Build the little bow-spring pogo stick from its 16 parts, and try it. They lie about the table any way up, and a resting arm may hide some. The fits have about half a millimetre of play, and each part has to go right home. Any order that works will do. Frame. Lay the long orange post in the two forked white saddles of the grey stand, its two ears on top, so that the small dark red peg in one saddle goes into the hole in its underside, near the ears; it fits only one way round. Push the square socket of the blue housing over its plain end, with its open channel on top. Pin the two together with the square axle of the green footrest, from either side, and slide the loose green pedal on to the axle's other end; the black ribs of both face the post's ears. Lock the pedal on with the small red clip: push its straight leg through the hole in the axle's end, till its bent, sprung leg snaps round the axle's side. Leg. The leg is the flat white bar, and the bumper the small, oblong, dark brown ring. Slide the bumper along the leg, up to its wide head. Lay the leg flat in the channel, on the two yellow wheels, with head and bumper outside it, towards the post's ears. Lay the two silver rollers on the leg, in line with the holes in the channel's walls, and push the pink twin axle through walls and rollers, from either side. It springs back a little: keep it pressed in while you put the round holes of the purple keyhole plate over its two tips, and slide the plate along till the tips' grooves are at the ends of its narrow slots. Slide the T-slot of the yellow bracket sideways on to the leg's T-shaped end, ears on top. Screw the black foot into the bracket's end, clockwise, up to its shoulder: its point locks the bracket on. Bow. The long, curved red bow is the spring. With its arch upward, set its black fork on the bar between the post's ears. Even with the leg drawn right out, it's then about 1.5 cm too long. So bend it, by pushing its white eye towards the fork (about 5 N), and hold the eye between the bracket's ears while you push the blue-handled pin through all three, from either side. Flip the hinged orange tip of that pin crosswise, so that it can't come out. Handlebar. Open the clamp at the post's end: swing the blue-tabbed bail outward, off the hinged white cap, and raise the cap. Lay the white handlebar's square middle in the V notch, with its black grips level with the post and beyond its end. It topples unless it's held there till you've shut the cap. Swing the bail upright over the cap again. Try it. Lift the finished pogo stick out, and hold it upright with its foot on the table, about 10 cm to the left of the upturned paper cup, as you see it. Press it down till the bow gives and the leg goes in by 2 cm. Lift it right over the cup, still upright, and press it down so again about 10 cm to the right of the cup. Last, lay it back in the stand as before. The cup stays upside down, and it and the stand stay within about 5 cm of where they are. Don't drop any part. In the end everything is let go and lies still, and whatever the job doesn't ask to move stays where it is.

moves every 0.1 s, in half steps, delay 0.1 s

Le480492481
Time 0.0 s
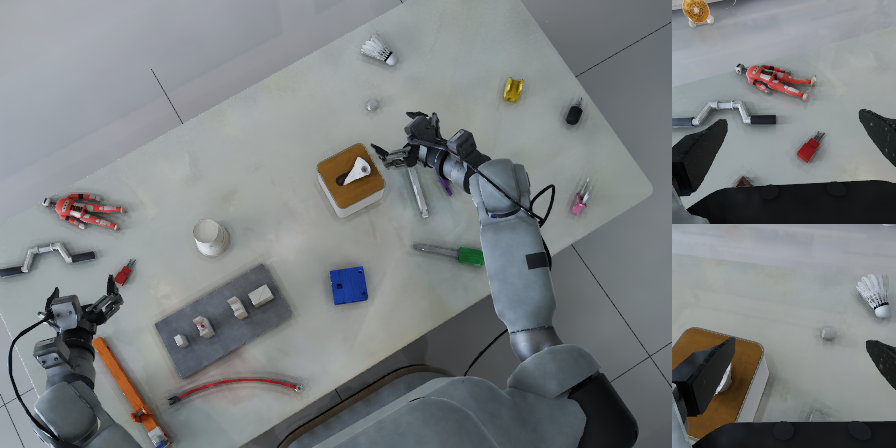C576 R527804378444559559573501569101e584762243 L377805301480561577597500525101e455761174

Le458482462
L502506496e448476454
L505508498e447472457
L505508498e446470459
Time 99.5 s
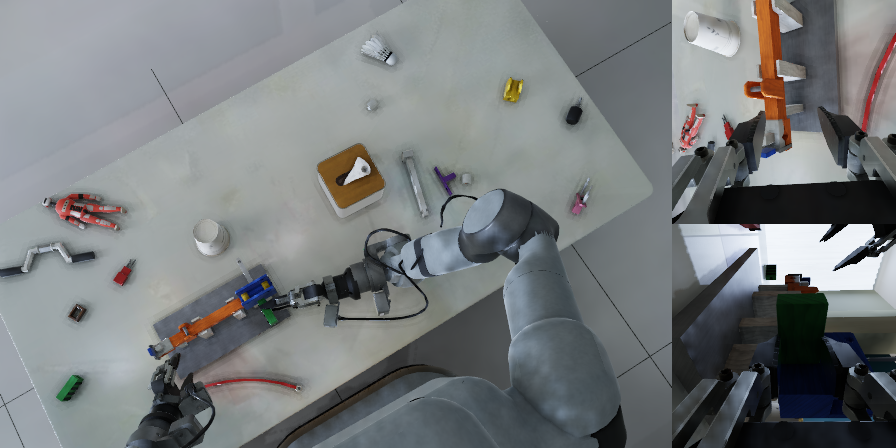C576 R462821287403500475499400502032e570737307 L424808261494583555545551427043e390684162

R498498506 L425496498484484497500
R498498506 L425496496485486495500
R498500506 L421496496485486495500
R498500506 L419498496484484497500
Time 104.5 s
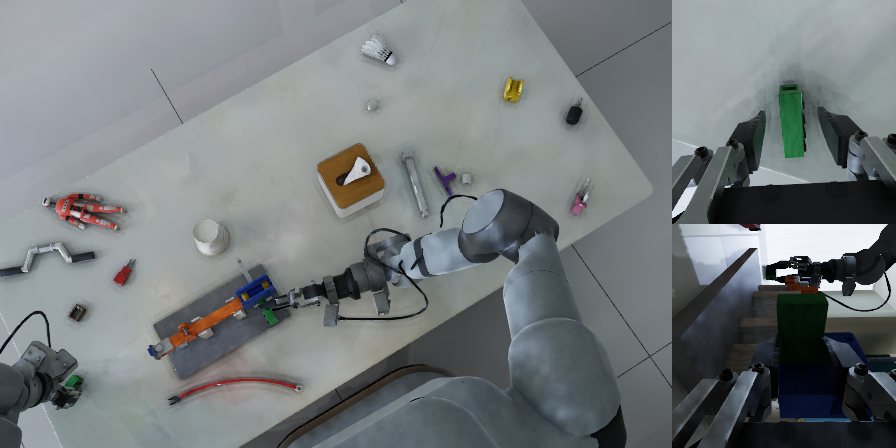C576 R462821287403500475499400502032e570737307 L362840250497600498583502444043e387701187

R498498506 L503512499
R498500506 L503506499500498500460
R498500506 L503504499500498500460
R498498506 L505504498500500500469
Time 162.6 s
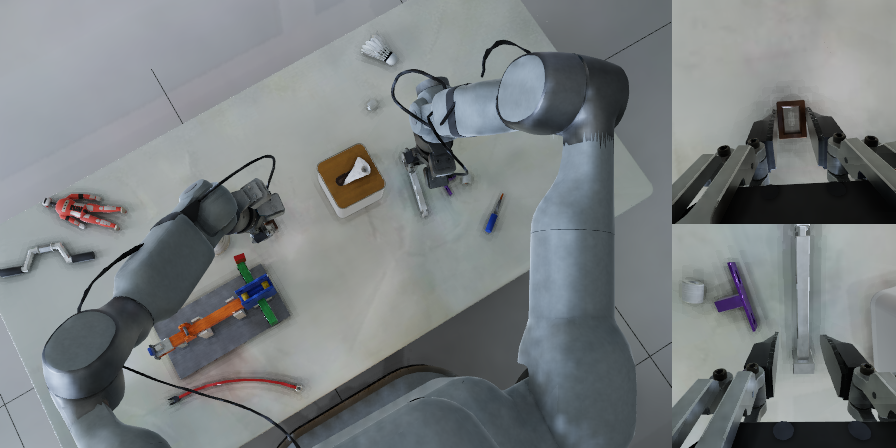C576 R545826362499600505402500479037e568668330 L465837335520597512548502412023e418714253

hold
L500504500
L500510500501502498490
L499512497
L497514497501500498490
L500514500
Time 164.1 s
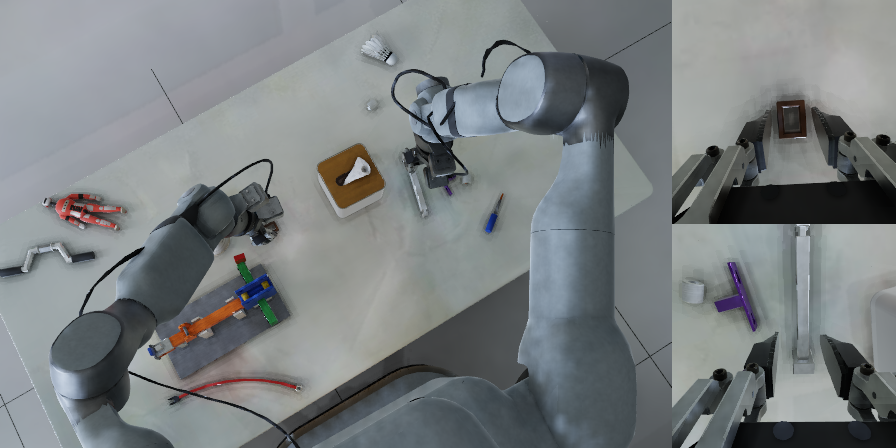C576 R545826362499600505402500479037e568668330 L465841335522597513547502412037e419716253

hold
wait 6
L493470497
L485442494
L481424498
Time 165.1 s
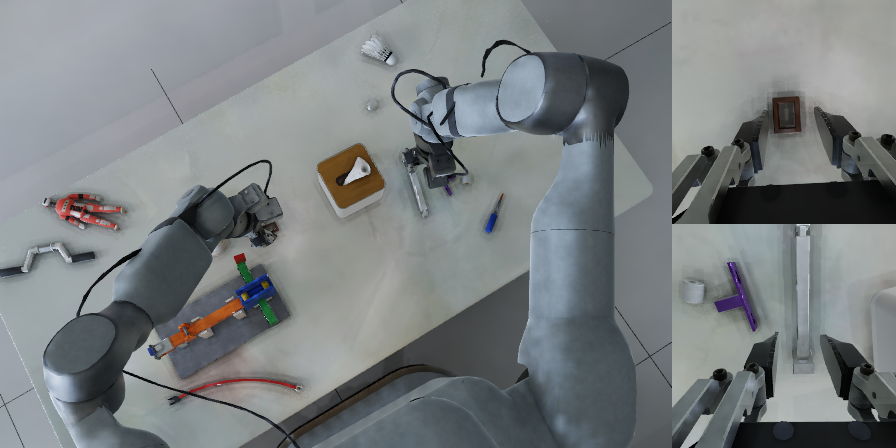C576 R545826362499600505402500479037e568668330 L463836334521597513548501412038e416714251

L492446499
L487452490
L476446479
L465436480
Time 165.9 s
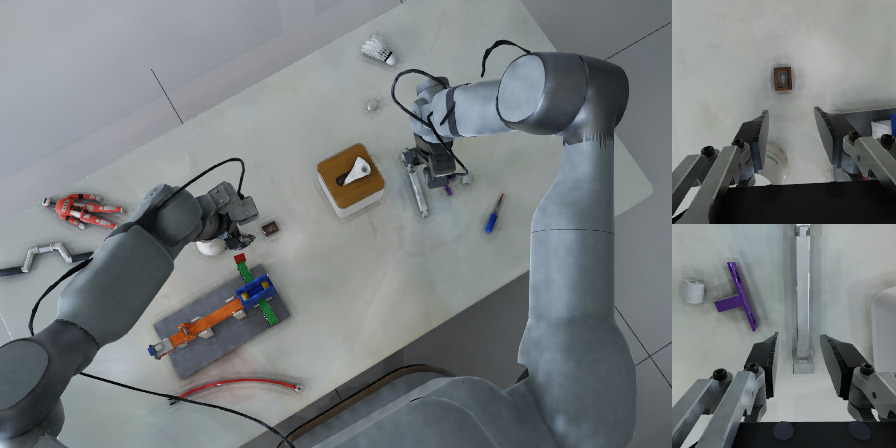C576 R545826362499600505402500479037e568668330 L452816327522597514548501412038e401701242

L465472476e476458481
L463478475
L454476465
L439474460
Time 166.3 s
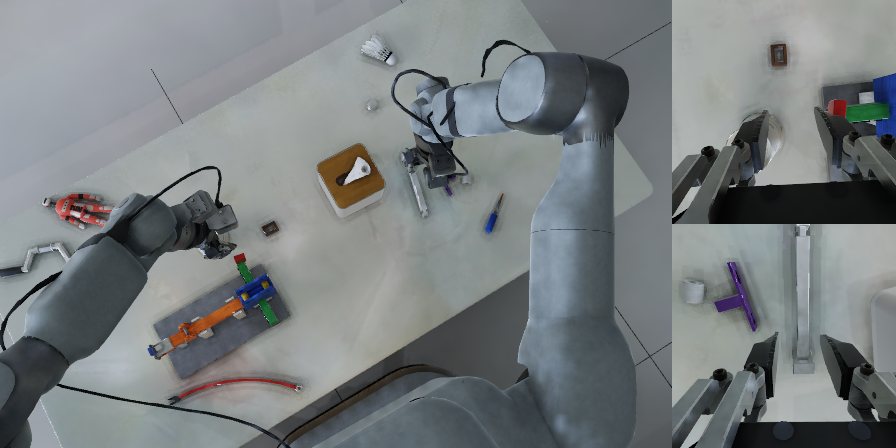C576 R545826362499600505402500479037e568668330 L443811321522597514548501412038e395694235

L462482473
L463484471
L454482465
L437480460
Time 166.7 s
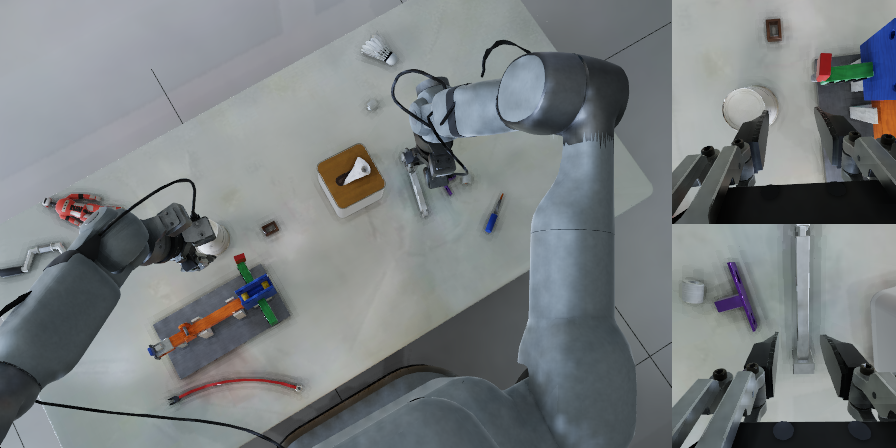C576 R545826362499600505402500479037e568668330 L434807315522597514548502412038e391690227

L460486472
L460488472
L452486464
L436486457
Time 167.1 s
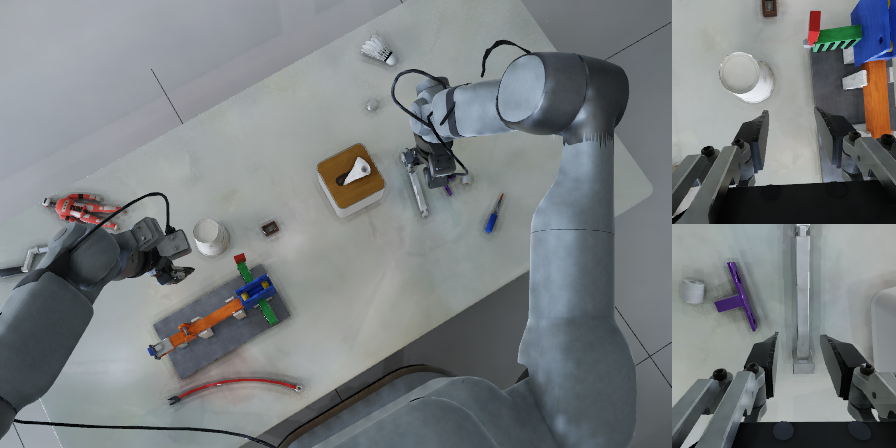C576 R545826362499600505402500479037e568668330 L424804308522597514548502412038e387686219

L458490471
L460490472
L452488464
L436490457
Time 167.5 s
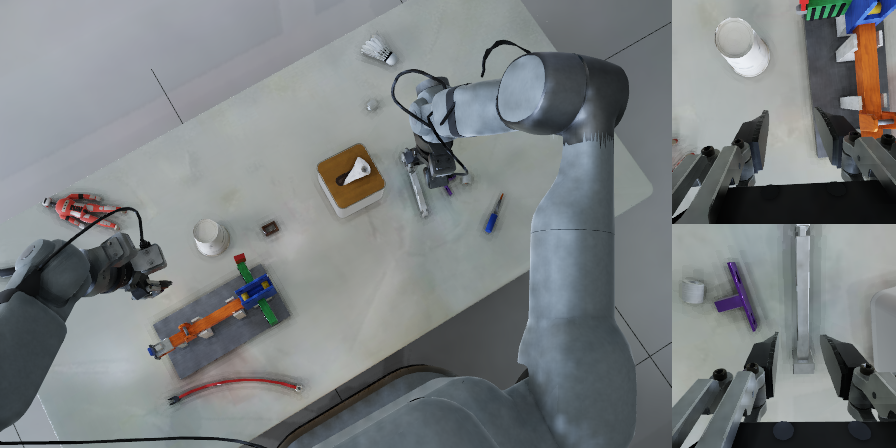C576 R545826362499600505402500479037e568668330 L415802301522597514548502412038e385683212

L456494470
L455494472
L448490464
L434492456
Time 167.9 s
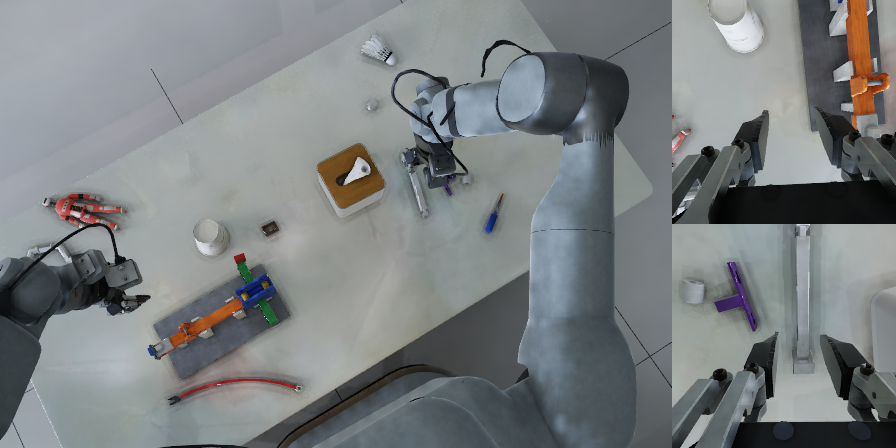C576 R545826362499600505402500479037e568668330 L406800294522597514547502412038e384681205

L454494471499500502500
L455496472
L448494464
L432494455e499504456
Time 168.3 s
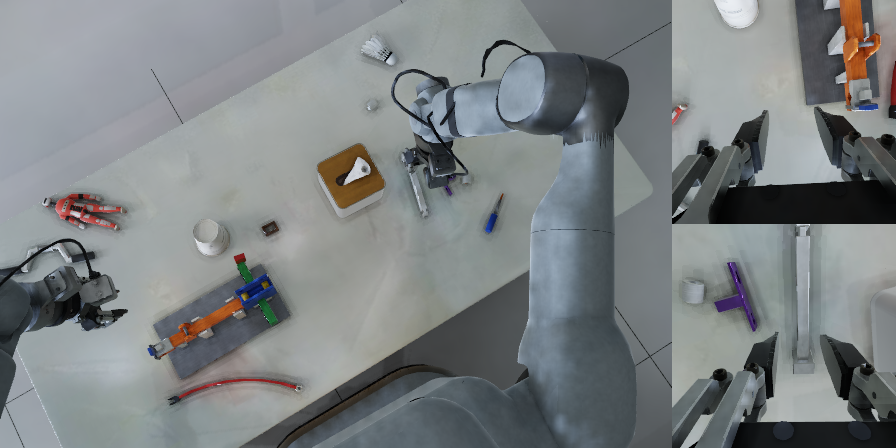C576 R545826362499600505402500479037e568668330 L396799287522597514547502412038e383680198

L452496470e500506470
L456496475
L450496465
L434496456
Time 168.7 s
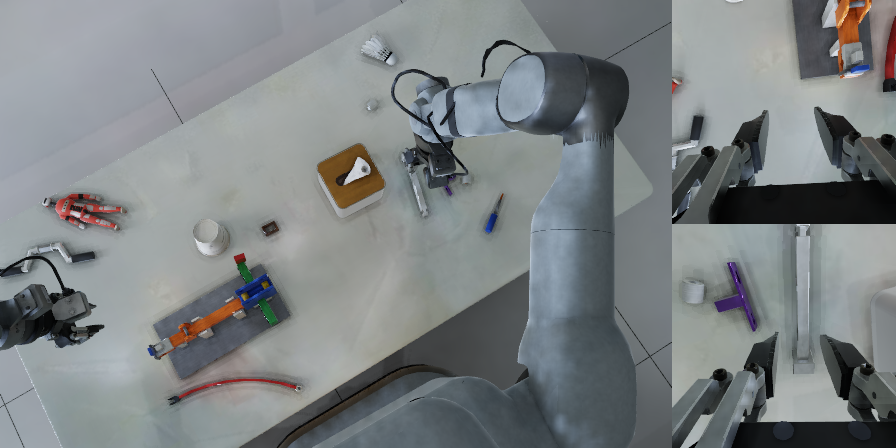C576 R545826362499600505402500479037e568668330 L386798280522597514547502412038e383680192

L452496470
L454496471
L446496464
L434498456498498504500
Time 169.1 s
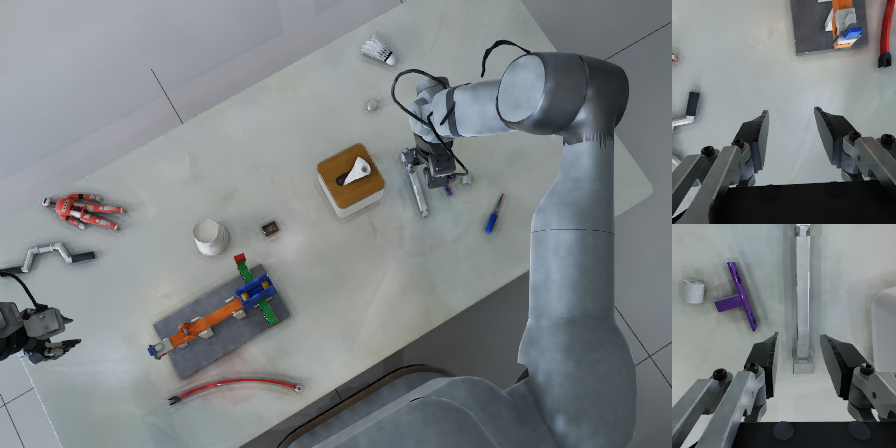C576 R545826362499600505402500479037e568668330 L376797274522597514547502412038e383680188

L451500468
L463498475e502508486
L465498476e501510487
L466500479
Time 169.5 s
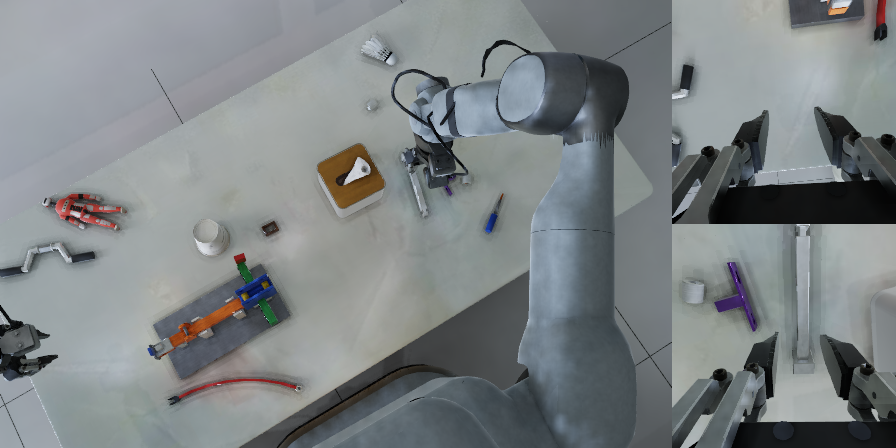C576 R545826362499600505402500479037e568668330 L368797268521597513547502412038e384680185

L473500482
L479500484
L481500488
L483500488
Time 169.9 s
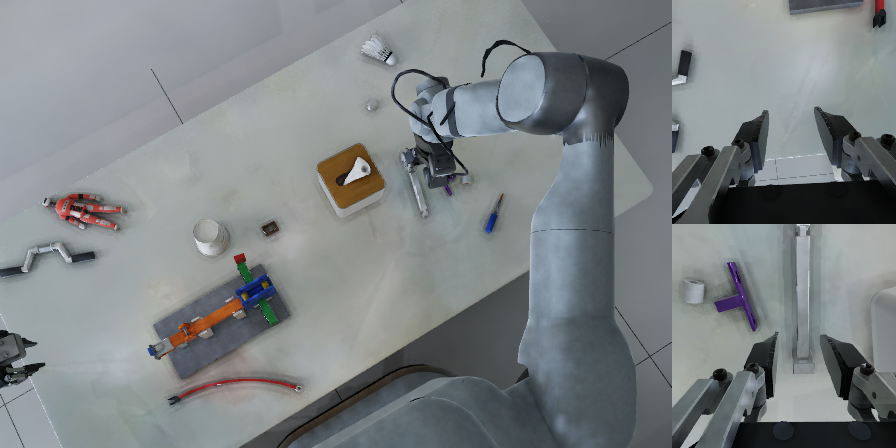C576 R545826362499600505402500479037e568668330 L364796265521597513547502412038e384681184

L485500489
L485500489
L485500489
L489502491
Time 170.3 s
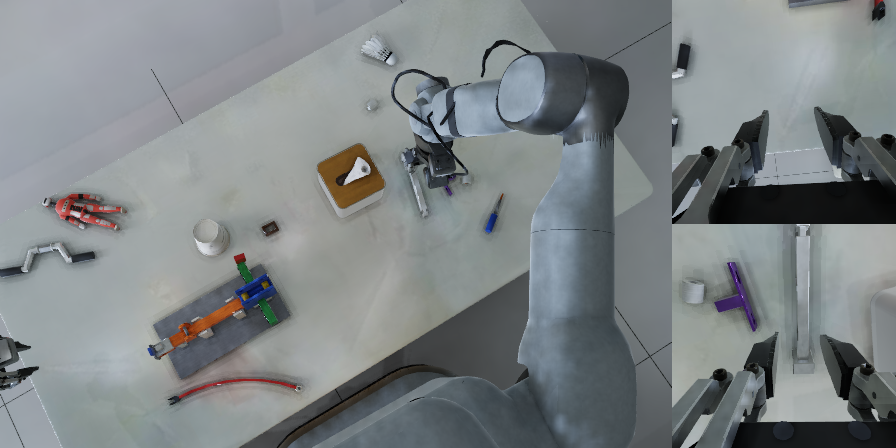C576 R545826362499600505402500479037e568668330 L361796264521597513547502412038e384681184

L494502493
hold
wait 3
R496524500501498498500
R492542499501496498500
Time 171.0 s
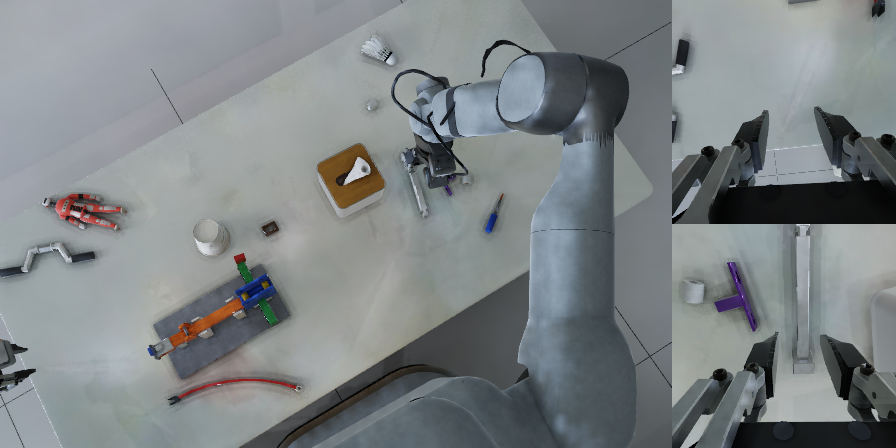C576 R546828362499600505402501478037e567670330 L360796263521597513547502412038e384681184

R489546495500494500500
R493530501
R494524504
R493522506
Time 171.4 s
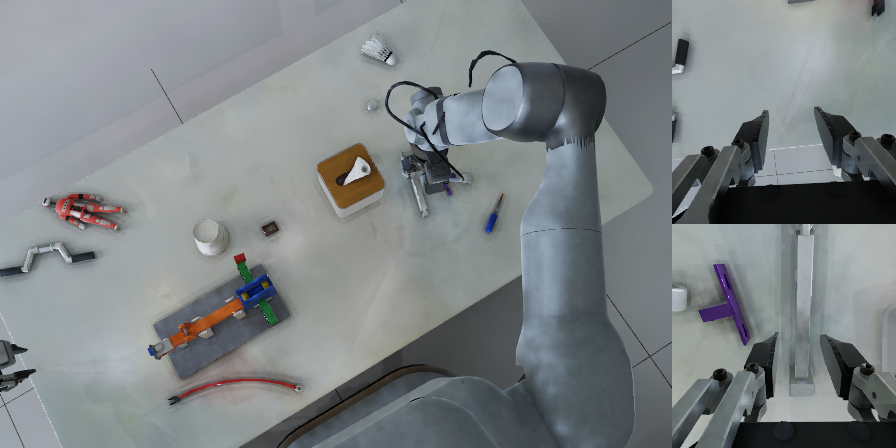C576 R545835361500600505403501476037e565676331 L360797263521597513547502412038e384681184

R495522502502498501500
R495516502
R493514501
R492514503
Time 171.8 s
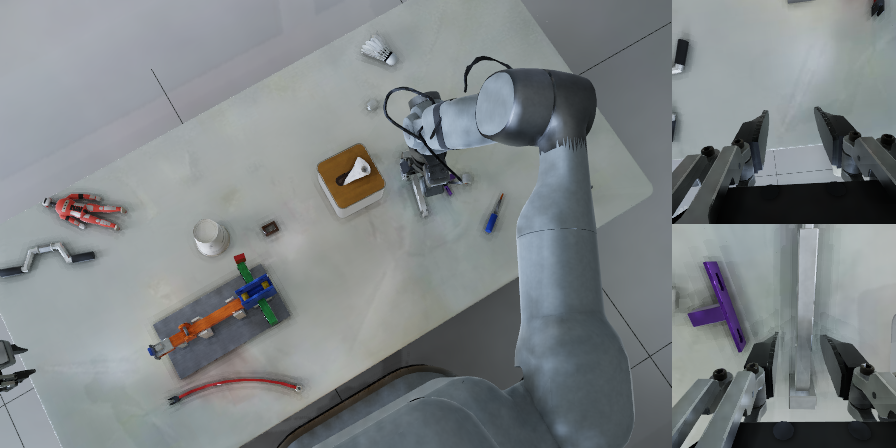C576 R545838361500600506403501475037e563679331 L360797263521597513547502412038e384681184

R495514502
R495514502
R494510504
R495504502500500500464
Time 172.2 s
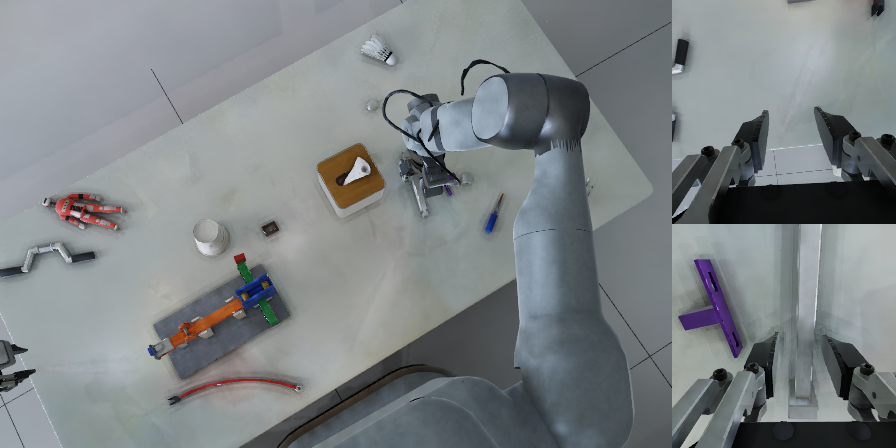C576 R545841361500600506403501475037e563681331 L360797263521597513547502412038e384681184

R495500502500500500464
R496500500500500500476
R496500500500500500489
R496500500500500500489
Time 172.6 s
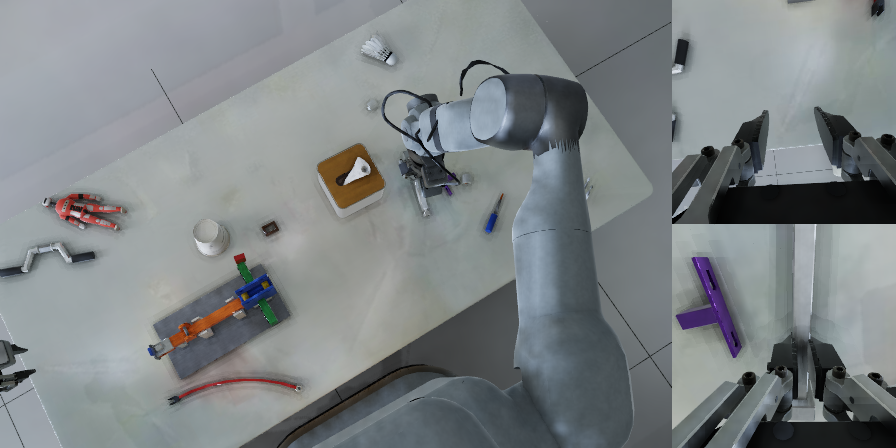C576 R544841362500600506403502475012e562681331 L360797263521597513547502412038e384681184

R496500500500500500489
R496500500
R496500500
R496500500
R496500500
R496502500
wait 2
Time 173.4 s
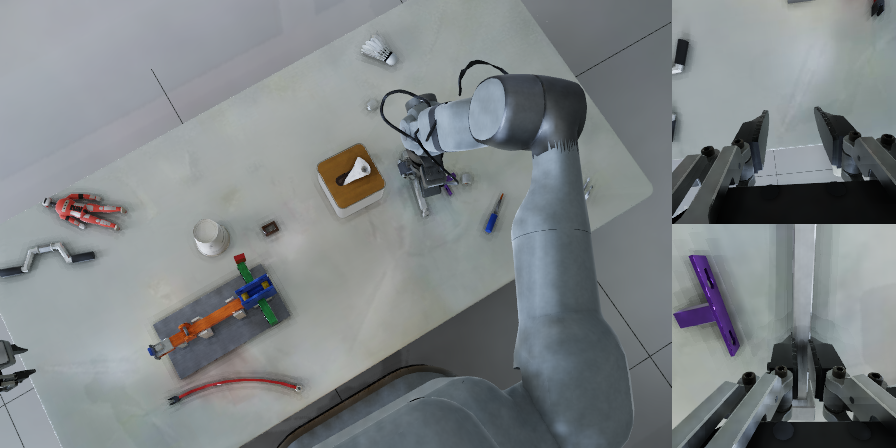C576 R544841362500600506403502475012e562680331 L360797263521597513547502412038e384681184

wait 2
R498470495
R495442491499500502490
R495424496
R505450498
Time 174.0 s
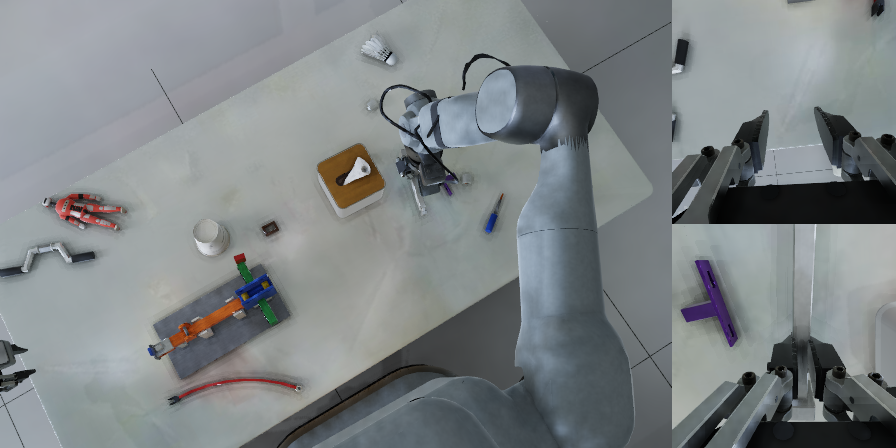C576 R542832361499600506403500475012e564674331 L360797263521597513547502412038e384681184

R497456481495502502490
R495448467492504503490
R487438468494504504490
R492460477
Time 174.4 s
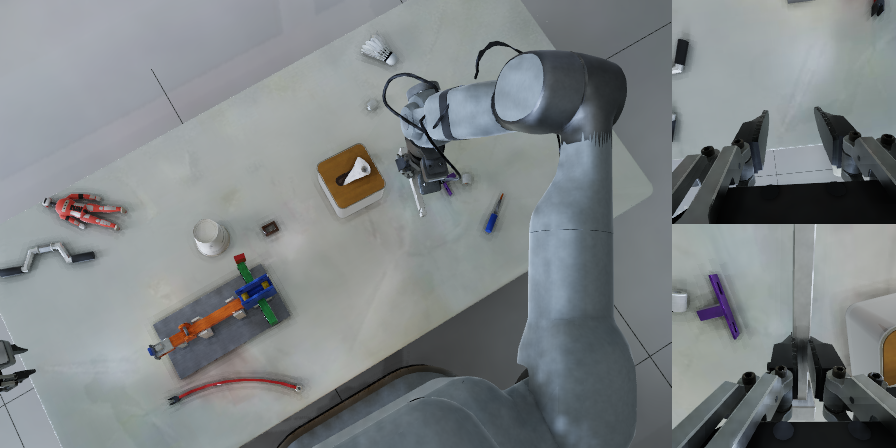C576 R539822356497600502403497477012e568665330 L360797263521597513547502412038e384681184

R489468469495502502490
R485464454492506503490
R479456447489506504490e528468490
R486470466492502503490e525480493
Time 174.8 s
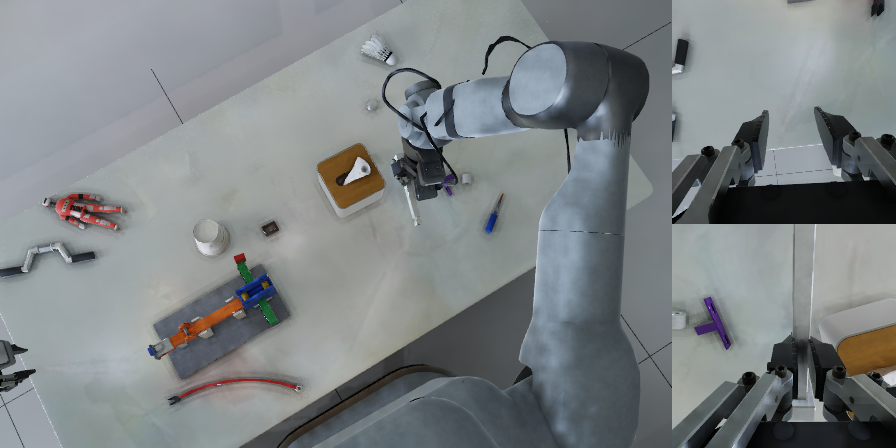C576 R536815348495600497402495480012e571659328 L360797263521597513547502412038e384681184

R476474464493504506490
R470470452491506505490
R464464443491504507490
R476474464493502506490
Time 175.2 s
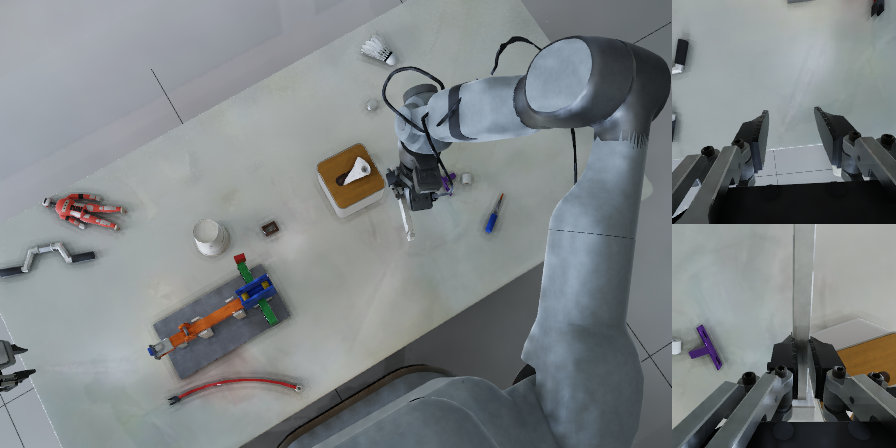C576 R531809339491599491402490484012e574655327 L360797263521597513547502412038e384681184

R478478460491504505490
R472474449489506504490
R465470439489506506490
R477480462493502506490
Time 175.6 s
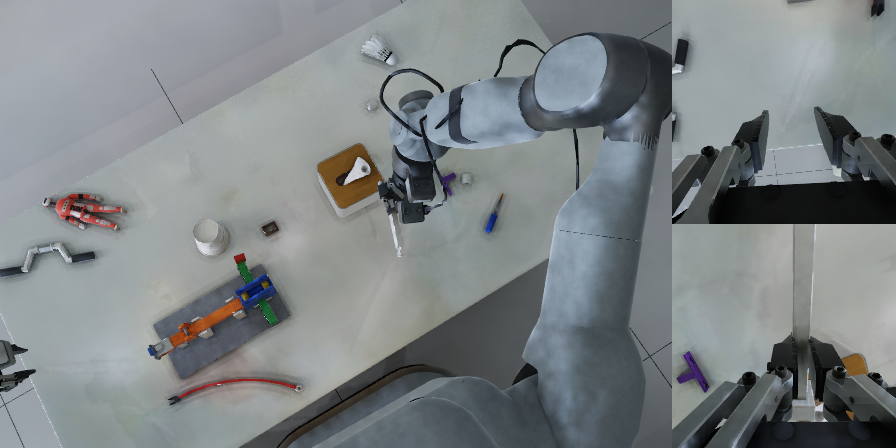C576 R526804329488598484402486488012e575652326 L360797263521597513547502412038e384681184

R477482462493504506490
R470478448491506507490
R463474438489506506490
R478482460492504503490
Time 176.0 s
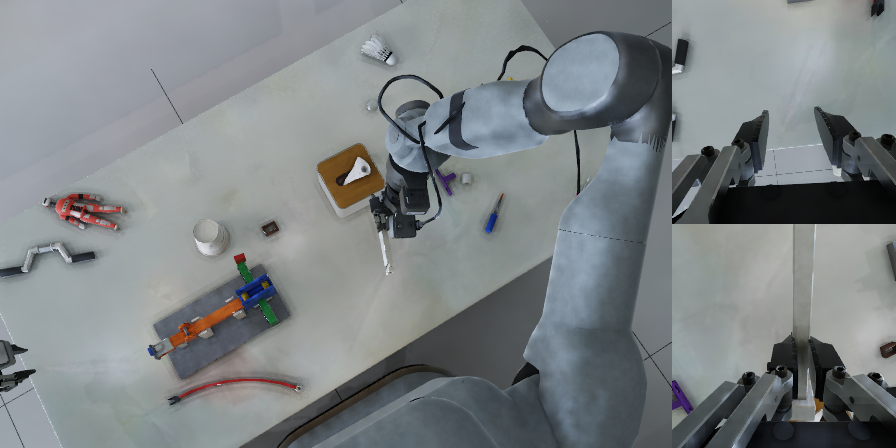C576 R520801319483596478402481494012e576651326 L360797263521597513547502412038e384681184

R475484461491504505490e512502498
R470480448489506506490e513504499
R464478437489506506490
R477486457492504503490
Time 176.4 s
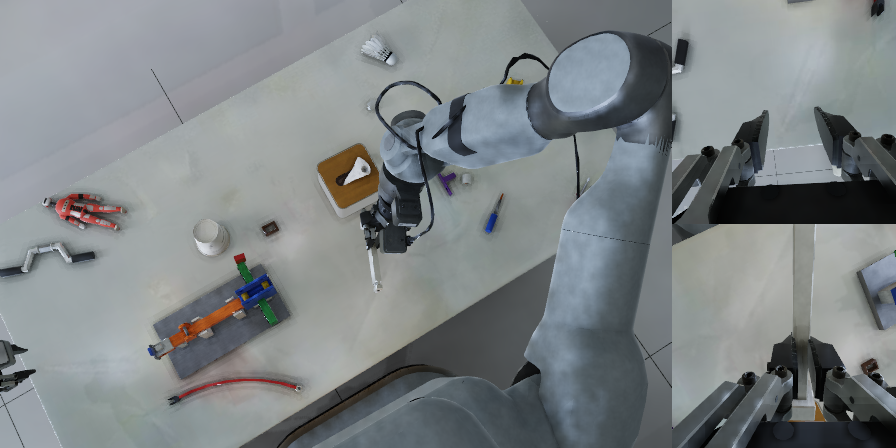C576 R515797309479594472402478499012e578650325 L360797263521597513547502412038e384681184

R477486457491504505490
R470482448489506506490
R465480435487506505490
R477488457492504503490
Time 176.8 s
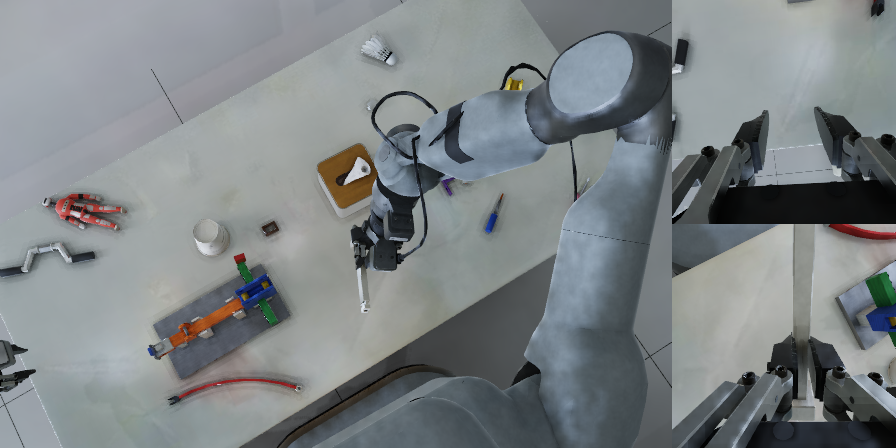C576 R509794299475591466403475505012e577651325 L360797263521597513547502412038e384681184

R475488457491504505490
R468486447487508505490
R465484435484508506490
R477490457491504505490
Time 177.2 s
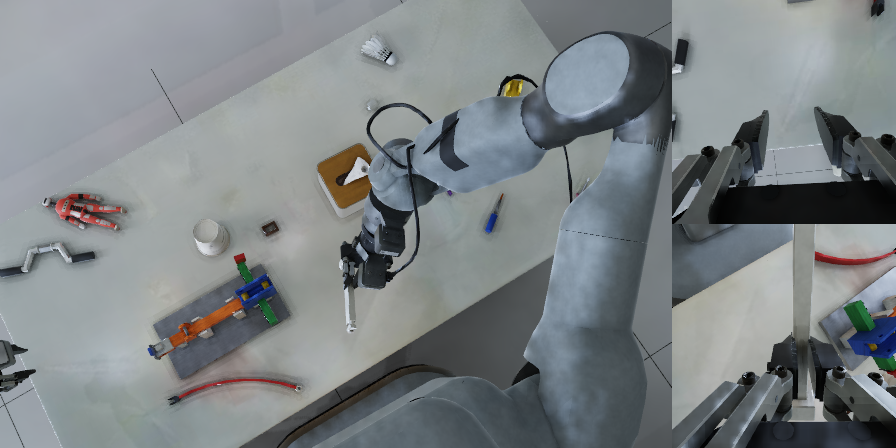C576 R503791289470587460405472512012e577652326 L360797263521597513547502412038e384681184

R476488455492504503490
R467486445488508503490
R464482432484508506490e504526506
R479490458489504504490e509522504
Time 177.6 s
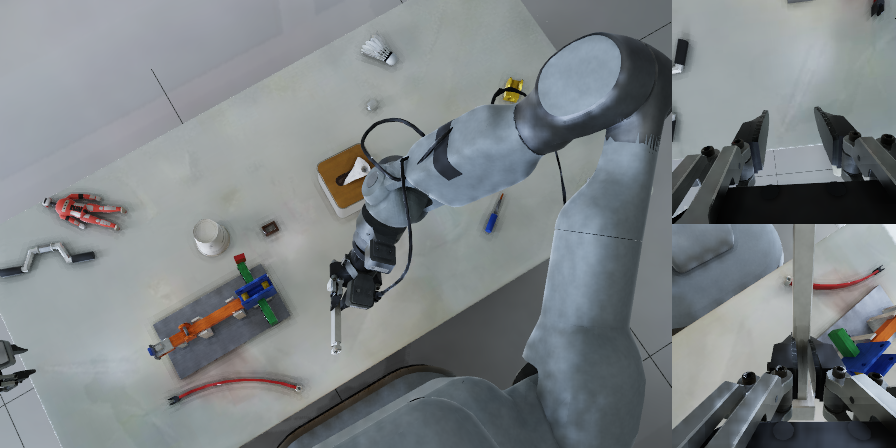C576 R497789279466582455406471518012e576655327 L360797263521597513547502412038e384681184

R475488457489506504490
R466486448487508505490
R463484434482508505490
R477490457488506503490
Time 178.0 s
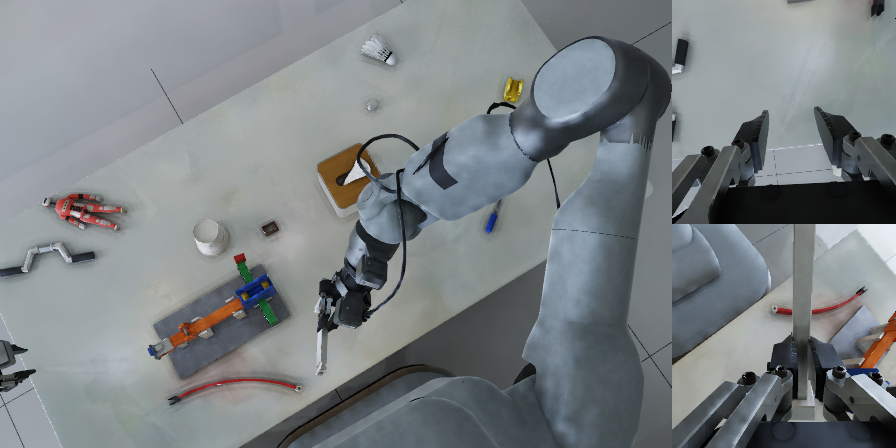C576 R491786269460576449408470526012e575659328 L360797263521597513547502412038e384681184

R477492457489506504490
R466488448487508505490
R463484434483508504490
R475490457490506502490
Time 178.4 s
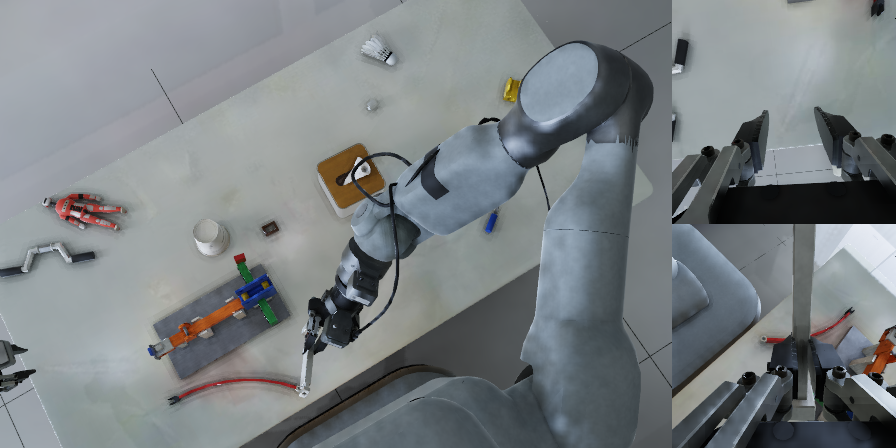C576 R484784260455570445411471534012e573665329 L360797263521597513547502412038e384681184

R474490458488506503490e498532506
R463486449482510505490e496544505
R456486442480512507490
R474492460488508503490
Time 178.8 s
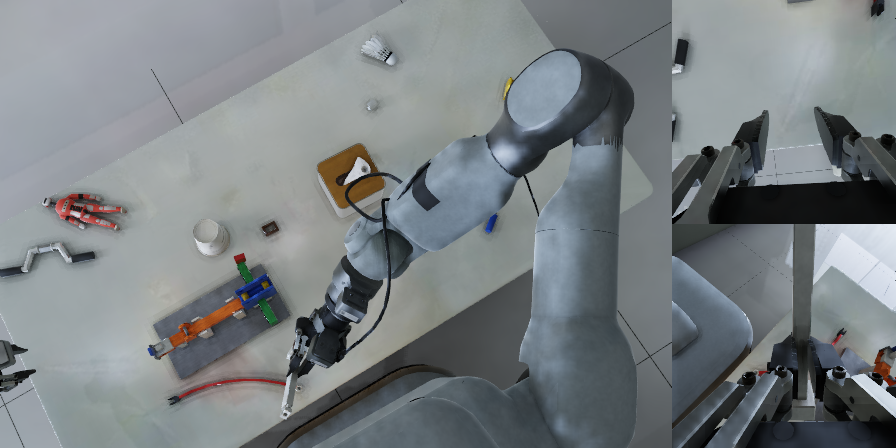C576 R477782250449562440414472543012e570672330 L360797263521597513547502412038e384681184

R473492462486508503490
R460486452481512505490
R457486444480512507490
R456486446478512506490
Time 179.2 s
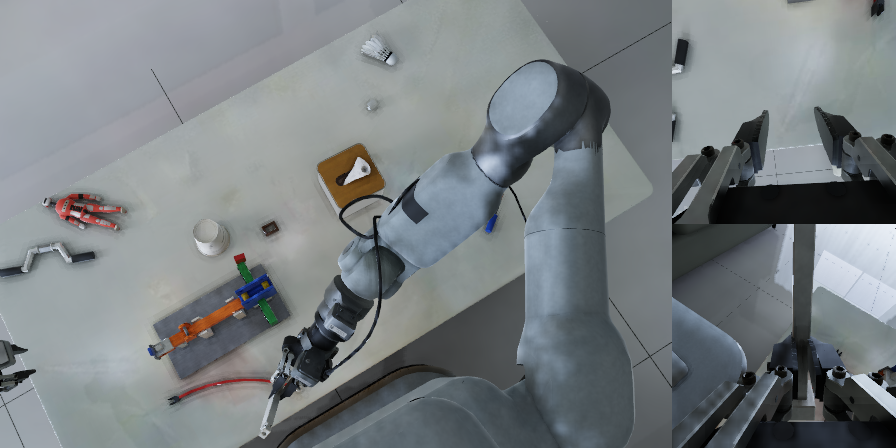C576 R470779241443554438419475553012e567680331 L360797263521597513547502412038e384681184

R451486446476514505490
R458490456479514504490e490564493
R458482460476514505490e498564490
R449472463473518506490
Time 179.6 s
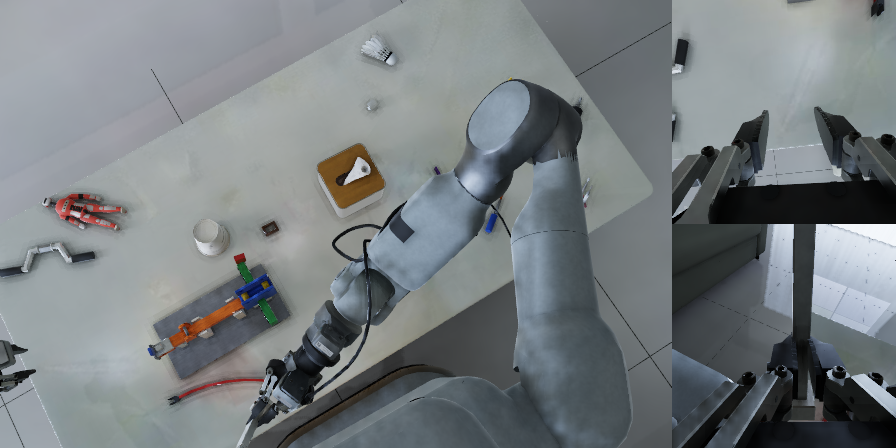C576 R461776232435541436426483565012e563692330 L360797263521597513547502412038e384681184

R462480473481512505490
R464476472481512505490
R450468474473518506490
R467474475481512505490
